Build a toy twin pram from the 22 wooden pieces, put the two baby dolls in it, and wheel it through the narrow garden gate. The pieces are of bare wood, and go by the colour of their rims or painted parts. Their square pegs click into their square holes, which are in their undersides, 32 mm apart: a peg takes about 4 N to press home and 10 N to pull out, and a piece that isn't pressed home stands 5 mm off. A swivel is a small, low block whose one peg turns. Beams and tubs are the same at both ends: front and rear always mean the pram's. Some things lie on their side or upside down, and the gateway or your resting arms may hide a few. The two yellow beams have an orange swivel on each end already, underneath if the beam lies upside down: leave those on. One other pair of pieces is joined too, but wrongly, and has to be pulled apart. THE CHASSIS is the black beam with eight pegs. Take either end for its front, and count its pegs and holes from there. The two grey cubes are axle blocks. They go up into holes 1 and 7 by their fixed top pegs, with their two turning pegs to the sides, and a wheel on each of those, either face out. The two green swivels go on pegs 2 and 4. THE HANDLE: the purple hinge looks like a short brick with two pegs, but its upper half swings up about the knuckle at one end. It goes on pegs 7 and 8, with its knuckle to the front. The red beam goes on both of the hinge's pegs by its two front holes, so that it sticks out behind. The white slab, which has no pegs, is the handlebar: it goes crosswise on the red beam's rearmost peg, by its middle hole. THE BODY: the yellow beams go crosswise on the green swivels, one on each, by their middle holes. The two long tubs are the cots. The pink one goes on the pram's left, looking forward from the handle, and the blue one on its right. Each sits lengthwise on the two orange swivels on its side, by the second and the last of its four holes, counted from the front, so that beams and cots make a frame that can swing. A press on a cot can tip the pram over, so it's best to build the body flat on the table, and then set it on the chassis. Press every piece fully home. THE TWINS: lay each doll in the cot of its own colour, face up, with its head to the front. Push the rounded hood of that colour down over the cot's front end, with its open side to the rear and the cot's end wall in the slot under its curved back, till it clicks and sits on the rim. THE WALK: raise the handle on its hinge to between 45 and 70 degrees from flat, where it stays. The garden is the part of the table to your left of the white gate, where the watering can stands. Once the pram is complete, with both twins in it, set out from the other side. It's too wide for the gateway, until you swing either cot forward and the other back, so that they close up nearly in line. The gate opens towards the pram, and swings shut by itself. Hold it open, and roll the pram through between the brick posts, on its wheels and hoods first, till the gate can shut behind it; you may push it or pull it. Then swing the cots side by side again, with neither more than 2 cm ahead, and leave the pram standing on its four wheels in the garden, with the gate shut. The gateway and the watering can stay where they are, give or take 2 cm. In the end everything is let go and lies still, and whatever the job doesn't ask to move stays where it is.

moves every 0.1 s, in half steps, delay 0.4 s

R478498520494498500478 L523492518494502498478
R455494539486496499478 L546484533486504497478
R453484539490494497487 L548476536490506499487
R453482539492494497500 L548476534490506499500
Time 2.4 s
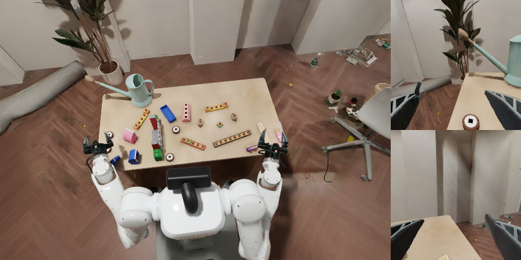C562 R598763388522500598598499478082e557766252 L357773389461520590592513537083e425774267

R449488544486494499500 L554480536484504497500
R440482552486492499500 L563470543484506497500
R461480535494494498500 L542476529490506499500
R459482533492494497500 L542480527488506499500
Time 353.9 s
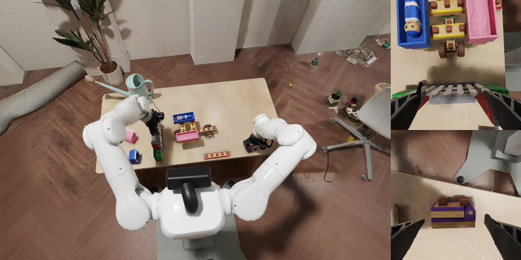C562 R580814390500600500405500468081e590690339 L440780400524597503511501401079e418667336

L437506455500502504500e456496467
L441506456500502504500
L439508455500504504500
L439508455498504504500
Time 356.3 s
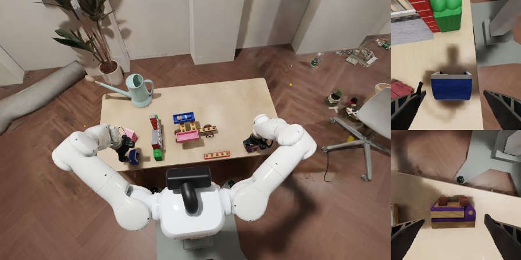C562 R580814390500600500405500468081e590690339 L401798370518598500502500400079e396671322

L496498502
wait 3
L502506506
L505512510500502500500
L507528509
L506536504
L502528498
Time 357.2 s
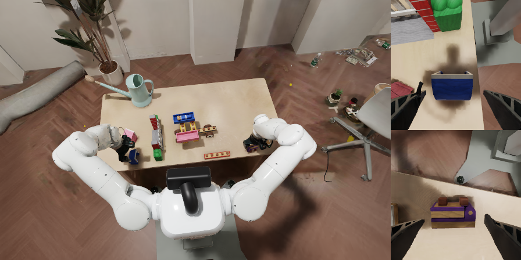C562 R580814390500600500405500468081e590690339 L400799371517598500502500400079e396672323

L502522500
L502520502
L504520500
L502518500
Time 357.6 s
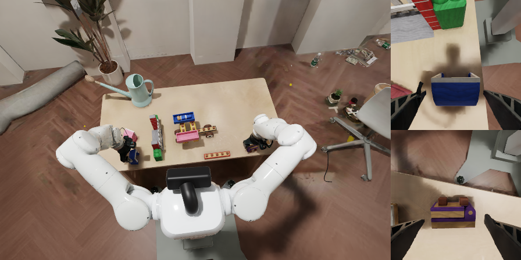C562 R580814390500600500405500468081e590690339 L401804372517598500502500400079e396675326

L502516500
L502514500
L504514500
L504514500
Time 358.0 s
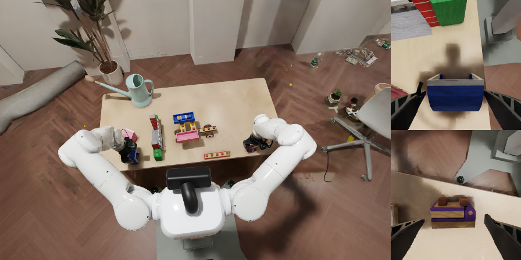C562 R580814390500600500405500468081e590690339 L401808372517599500501500400079e396678328

L502508500500502500460
L502502500500502500460
L502500500500500500460
L502500500500500500460
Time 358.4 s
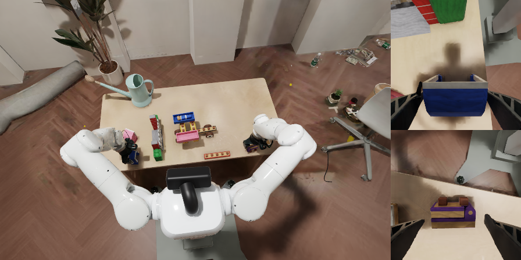C562 R580814390500600500405500468081e590690339 L401811372517598500502500400079e396680329

L504500500500500500460
L504500500500500500460
hold
hold
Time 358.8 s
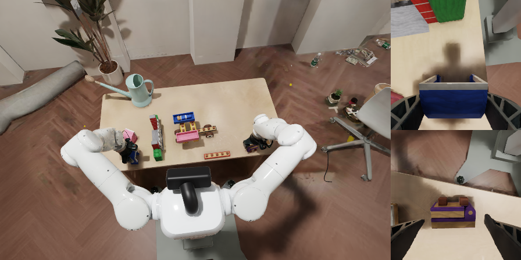C562 R580814390500600500405500468081e590690339 L401811372517599500501500400061e396680329

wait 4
L500466500
L500432500
L500404506
L502396504
L507394511500498500490e500446446
L511396515500496500490e500454448
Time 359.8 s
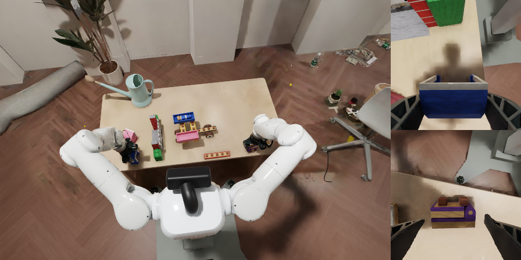C562 R580814390500600500405500468081e590690339 L402807372517598500501500400061e396677327

L536410535502494498490
L555422550502494500490
L560446553502496502490
L554464552502496502490
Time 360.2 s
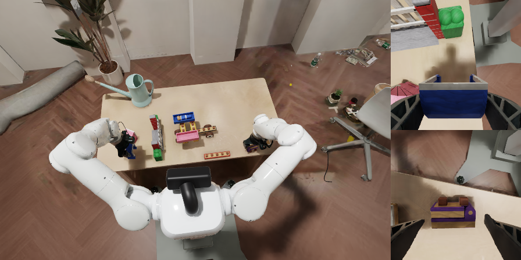C562 R580814390500600500405500468081e590690339 L403784373517598499503499400061e398665319

L549476544
L551480546500498500490
L553484548502496500490e518508527
L553486546e518510527
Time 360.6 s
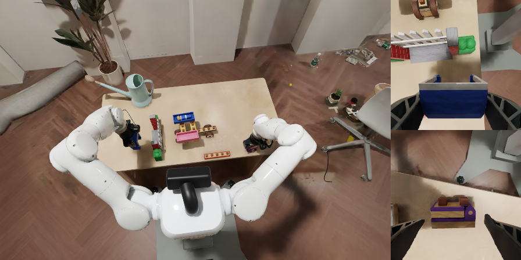C562 R580814390500600500405500468081e590690339 L415772382517598501507499400061e403660319

L555486546500496500490
L557488548
L555490548500496500490
L555492548
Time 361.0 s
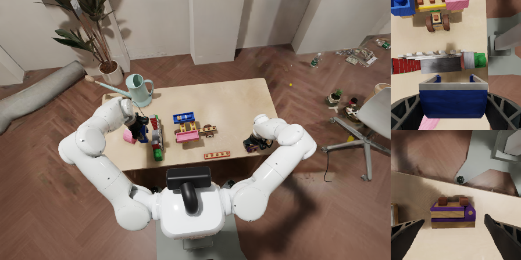C562 R580814390500600500405500468081e590690339 L425769391517598502510500400061e408661325

L555492548502496500490
L555492548502496500490e526524534
L555492548500496502490e526528534
L557492550500496500490
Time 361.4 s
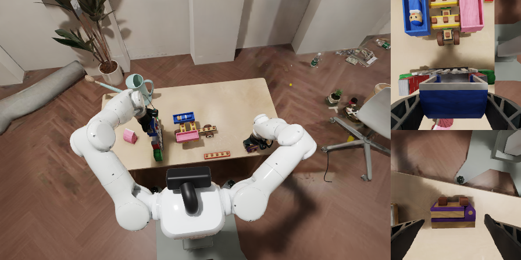C562 R580814390500600500405500468081e590690339 L435767399517598501512499401061e414663331

L557492550
L555492550502496500490
L557490550
L555490548500498500490
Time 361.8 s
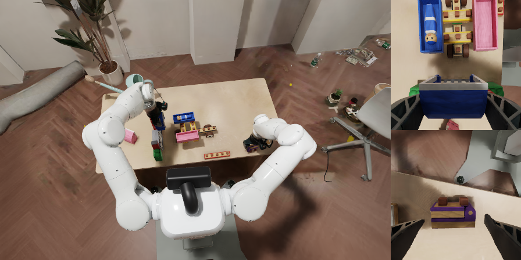C562 R580814390500600500405500468081e590690339 L448766409517599502516499401061e421668338

L547500544
L537510537
L530512528
L522510524
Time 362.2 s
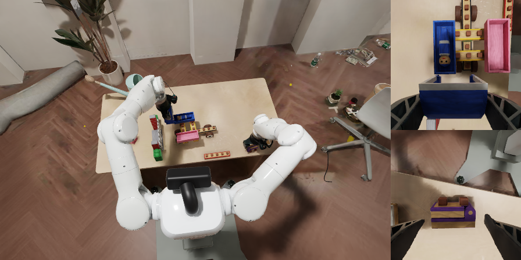C562 R580814390500600500405500468081e590690339 L458764417517599502517499402061e429673344

L511514513e503524510
L502518506e492516505
L500516502
L498514502
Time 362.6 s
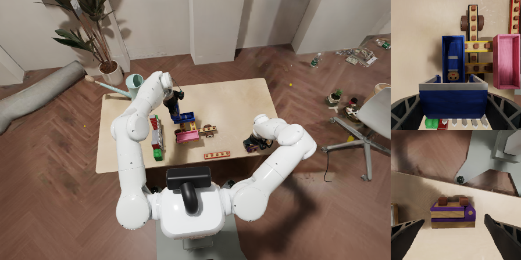C562 R580814390500600500405500468081e590690339 L466766424517599502518499402061e436680348

L496514502
L496516502
L496516500
L496510502
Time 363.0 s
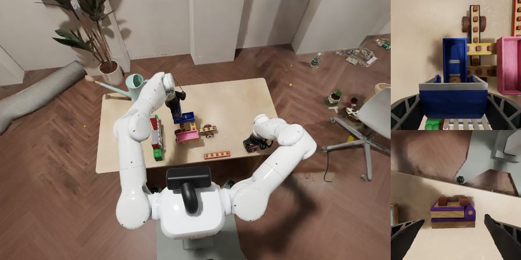C562 R580814390500600500405500468081e590690339 L467770425517599503518500402061e437683350

L496504502
hold
L496498502
L496498502
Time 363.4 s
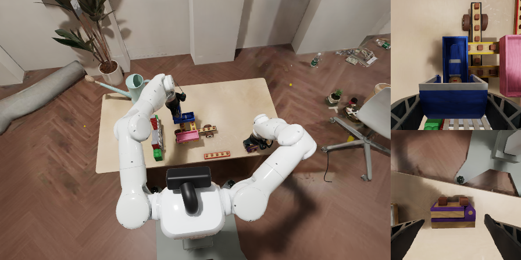C562 R580814390500600500405500468081e590690339 L467772425517599502518499402061e437684350

L496498504
hold
hold
hold
hold
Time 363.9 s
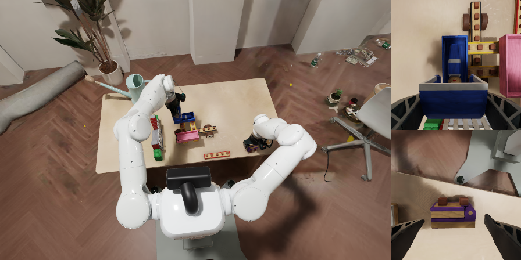C562 R580814390500600500405500468081e590690339 L467773425517599503518499402061e437684350

L498504498502500498490
L496508496
L498508496
L502508498
L502510500
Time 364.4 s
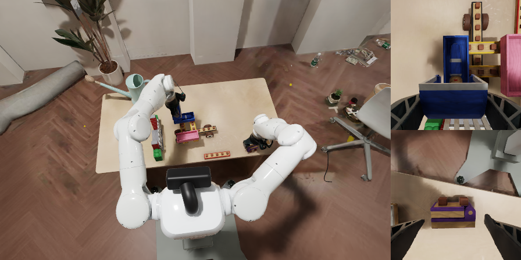C562 R580814390500600500405500468081e590690339 L466773425517599503518500402061e436684350

L502510498
L502510500
L502510500
L502510500
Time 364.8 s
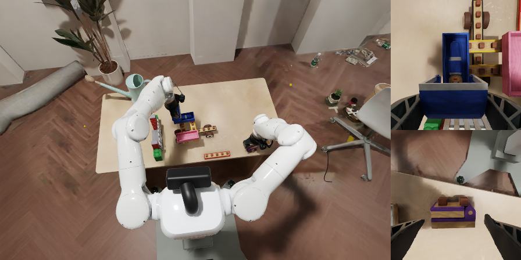C562 R580814390500600500405500468081e590690339 L466774425517598504518501402061e435684350

L502510500
L502512500
L502510500
L502510500
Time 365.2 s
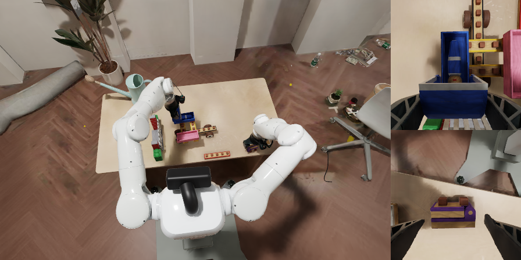C562 R580814390500600500405500468081e590690339 L466776425517598504518501402061e435685350

L502510500
L502512500
L502510500
L502510500
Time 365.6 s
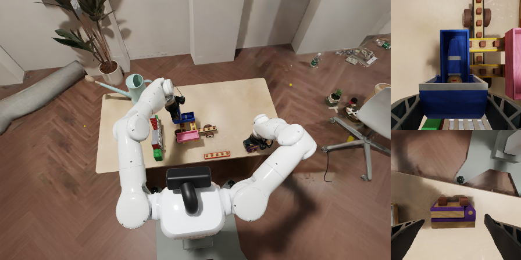C562 R580814390500600500405500468081e590690339 L466778424517598504518500402061e435686351

L502510502
L502510500
L502508500
L502506500
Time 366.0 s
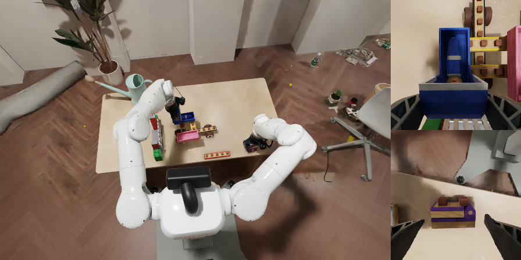C562 R580814390500600500405500468081e590690339 L466780424517598504518500402061e435687351

L502508500
L502504500
hold
hold
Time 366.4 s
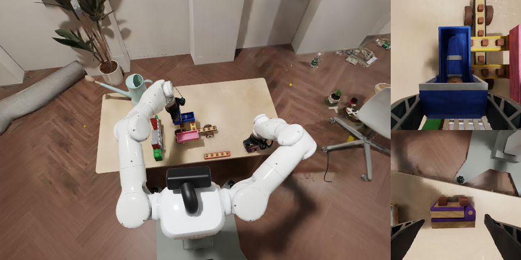C562 R580814390500600500405500468081e590690339 L466782424518598503518500402061e435688351

hold
L500504500
L500506500
L500506498
L500506498
L500506500
L500508500
